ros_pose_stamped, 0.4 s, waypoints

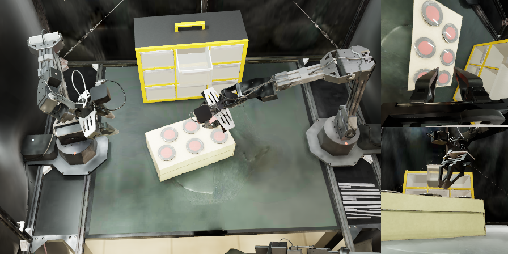R 25 21 152, 14 49 -86, 80 45 39, 43. L -56 305 264, 14 -68 -72, 97 22 -2, 61. Camera -747 101 1264, 56 -3 -83, -4 -100 0
right_pose: {position: {x: 0.0255, y: 0.0212, z: 0.1516}, orientation: {x: -0.453, y: -0.851, z: -0.260, w: 0.058}}
right_gripper: {position: 0.0435}
left_pose: {position: {x: -0.0563, y: 0.3051, z: 0.2639}, orientation: {x: 0.575, y: 0.727, z: -0.242, w: 0.288}}
left_gripper: {position: 0.0606}

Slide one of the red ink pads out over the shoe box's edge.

right_pose: {position: {x: 0.0126, y: 0.0385, z: 0.1568}, orientation: {x: -0.326, y: -0.922, z: -0.209, w: 0.007}}
right_gripper: {position: 0.0424}
left_pose: {position: {x: -0.0582, y: 0.3026, z: 0.2681}, orientation: {x: 0.574, y: 0.724, z: -0.242, w: 0.296}}
